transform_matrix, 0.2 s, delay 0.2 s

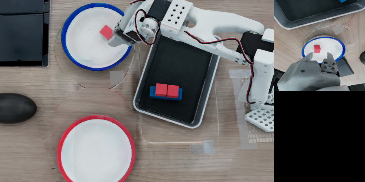R 273 -117 70, 39 -18 -90, 51 86 4, 31. Camera 234 124 666, 0 -21 -98, -100 -2 0
matrix: -0.767 0.512 0.387 0.273 0.479 0.858 -0.184 -0.117 -0.427 0.045 -0.903 0.070; gripper: 0.031

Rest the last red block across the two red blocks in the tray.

matrix: -0.748 0.546 0.378 0.283 0.515 0.836 -0.189 -0.132 -0.419 0.053 -0.906 0.059; gripper: 0.032
